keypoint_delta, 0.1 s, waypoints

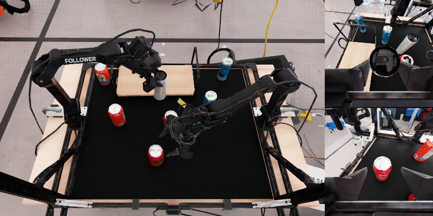R 9 810 312, -77 58 -28, -33 1 94, 80. L -9 737 582, 70 72 6, 9 -1 -100, 58. Camera 963, 0 86 51, 100 0 0

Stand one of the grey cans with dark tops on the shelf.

R500501500500500500500500500 L547485579507498550486499515
